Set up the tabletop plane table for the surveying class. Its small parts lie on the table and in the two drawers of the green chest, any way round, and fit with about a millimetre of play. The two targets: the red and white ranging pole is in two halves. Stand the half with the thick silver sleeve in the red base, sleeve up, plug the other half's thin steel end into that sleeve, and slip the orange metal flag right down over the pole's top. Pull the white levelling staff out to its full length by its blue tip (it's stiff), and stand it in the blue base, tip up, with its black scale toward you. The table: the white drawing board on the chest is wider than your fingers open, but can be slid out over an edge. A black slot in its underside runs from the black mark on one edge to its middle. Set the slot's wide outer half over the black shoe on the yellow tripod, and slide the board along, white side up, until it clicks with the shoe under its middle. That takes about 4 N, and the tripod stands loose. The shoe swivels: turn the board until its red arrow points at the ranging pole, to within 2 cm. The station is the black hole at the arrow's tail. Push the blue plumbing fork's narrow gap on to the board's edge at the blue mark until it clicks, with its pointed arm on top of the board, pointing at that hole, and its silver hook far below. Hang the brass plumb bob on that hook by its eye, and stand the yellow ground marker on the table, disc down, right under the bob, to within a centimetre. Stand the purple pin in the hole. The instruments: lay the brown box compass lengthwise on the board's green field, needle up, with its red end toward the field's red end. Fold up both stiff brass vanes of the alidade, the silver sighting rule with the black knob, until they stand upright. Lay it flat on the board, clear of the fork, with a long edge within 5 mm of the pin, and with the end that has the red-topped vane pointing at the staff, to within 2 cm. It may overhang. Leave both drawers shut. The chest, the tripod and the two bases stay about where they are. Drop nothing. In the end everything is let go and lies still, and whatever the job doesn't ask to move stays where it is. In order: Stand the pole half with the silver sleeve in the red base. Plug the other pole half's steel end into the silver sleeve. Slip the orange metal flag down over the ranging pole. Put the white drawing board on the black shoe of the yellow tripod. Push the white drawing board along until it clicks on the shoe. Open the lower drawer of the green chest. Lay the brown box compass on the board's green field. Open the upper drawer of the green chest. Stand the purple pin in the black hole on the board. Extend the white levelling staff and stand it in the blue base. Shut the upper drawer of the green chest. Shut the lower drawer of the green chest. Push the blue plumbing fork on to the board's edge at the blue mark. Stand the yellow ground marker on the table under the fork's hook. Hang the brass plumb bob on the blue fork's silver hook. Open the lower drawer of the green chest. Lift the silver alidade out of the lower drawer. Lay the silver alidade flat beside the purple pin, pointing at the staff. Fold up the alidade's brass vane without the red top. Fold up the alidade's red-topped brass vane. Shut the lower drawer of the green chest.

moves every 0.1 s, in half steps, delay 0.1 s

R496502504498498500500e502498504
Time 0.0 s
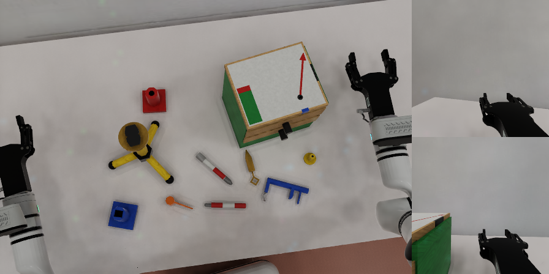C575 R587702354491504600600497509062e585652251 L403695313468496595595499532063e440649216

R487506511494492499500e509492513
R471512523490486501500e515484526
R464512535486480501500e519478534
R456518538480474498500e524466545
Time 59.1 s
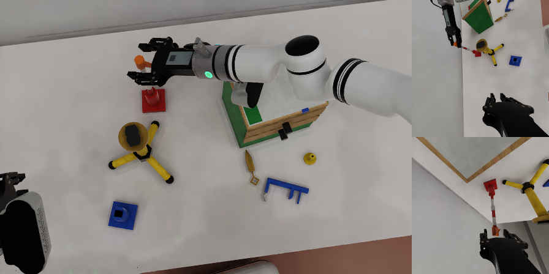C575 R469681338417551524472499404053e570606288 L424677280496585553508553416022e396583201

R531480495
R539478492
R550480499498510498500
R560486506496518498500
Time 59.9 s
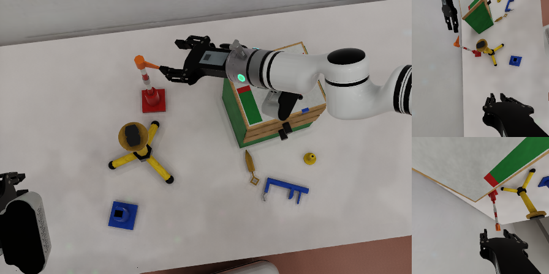C575 R489676339427557538450494414053e588598287 L424677280496585553508553416022e396583201

R568506519485534488500
R566508521483532488500
R562504522483530488500
R558502522483530486500e488460501
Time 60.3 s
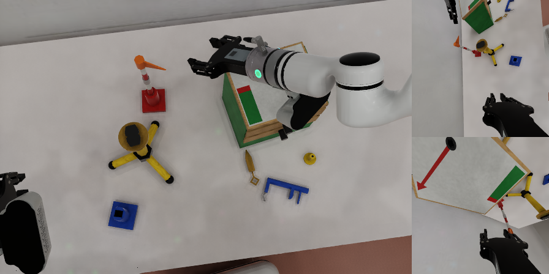C575 R503679343443568546430489430053e590592286 L424677280496585553508553416022e396583201

R556502522483530486500e480460502
R556508520481532486500
R558506526484530482500
R546502525486526484500
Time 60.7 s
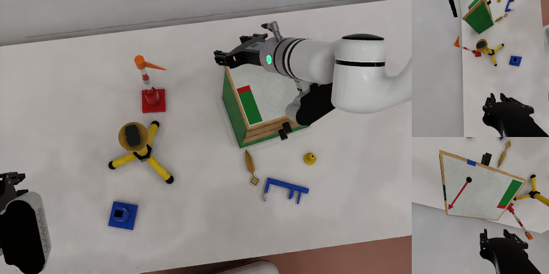C575 R516681347462580547415490448053e585584287 L424677280496585553508553416022e396583201

R527502515491516491500
R523506510491512491500
R527508511491514489500
R523504510491514491500
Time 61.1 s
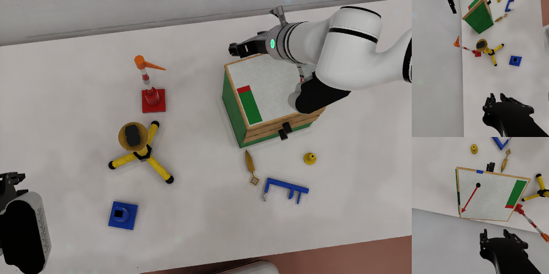C575 R523682350475586545409494459053e581582287 L424677280496585553508553416022e396583201

R516506506493510493500
R512504505496508496500
R508504503496506496500
R510504505494506495500
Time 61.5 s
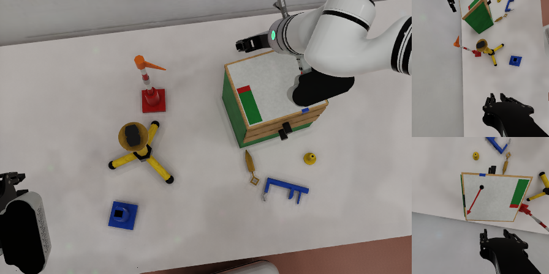C575 R526682351481588542407497464053e578583288 L424677280496585553508553416022e396583201

R511504507494506495500
R510504505496508496500
R510504505496506496500
R504502502
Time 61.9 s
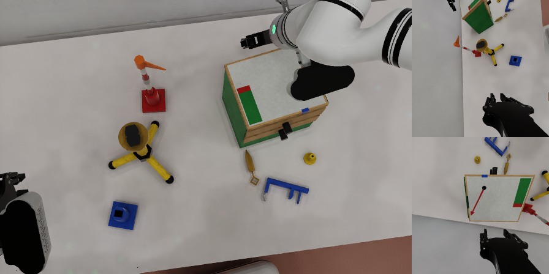C575 R528683352486590540405500468053e576584288 L424677280496585553508553416022e396583201

hold
hold
hold
R498508500
R500514500
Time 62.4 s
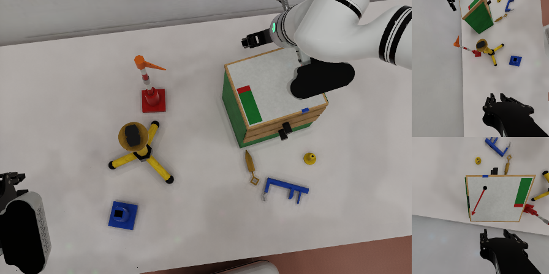C575 R528684352486591540405499468053e575585288 L424677280496585553508553416022e396583201

R500522498
R502526498
R502526498
R504524496
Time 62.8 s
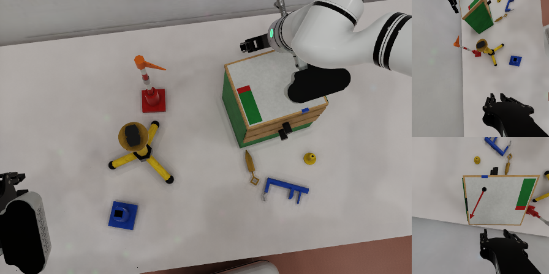C575 R528688352486591540405499468053e575586289 L424677280496585553508553416022e396583201

R507518491
R508512485
R508504483
R510502481
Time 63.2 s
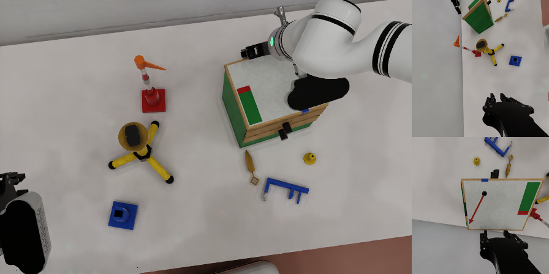C575 R529690350486590540405499469053e575587289 L424677280496585553508553416022e396583201

R508502485
R505502488
R505500488
R508502485
